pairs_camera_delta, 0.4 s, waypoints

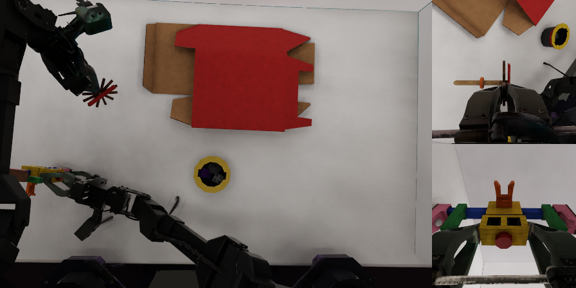R -369 75 733, -94 -34 -1, 3 -7 -100, 59. L -250 -116 644, 21 37 90, 56 71 -42, 4. Camera 854, 1 -7 -100

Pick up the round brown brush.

R: position x=-2 y=+1 z=+15 rotation rx=-0.1 ry=+0.3 rz=+0.1 grip=-40 | L: position x=+0 y=+0 z=+0 grip=-4
